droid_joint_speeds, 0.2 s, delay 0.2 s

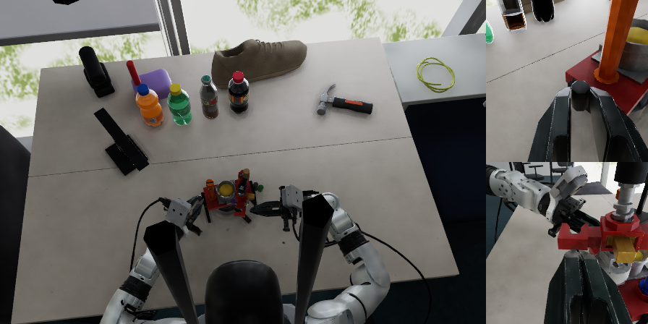R joints -37 -48 30 7 51 2 64, 284 -34 148, 4 99 -10, 100 -4 0, 0. L joints -19 52 -25 -11 -46 12 -4, 346 109 79, 80 -54 -27, -57 -82 -1, 13. Camera -27 12 1047, 44 -3 -90, -8 -100 -1

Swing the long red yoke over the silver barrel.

[0.40, -0.12, -0.05, -0.90, 0.00, 0.25, -1.09, 1.00, -0.01, 0.00, -0.01, 0.00, 0.00, 0.00, 0.01, 1.00]
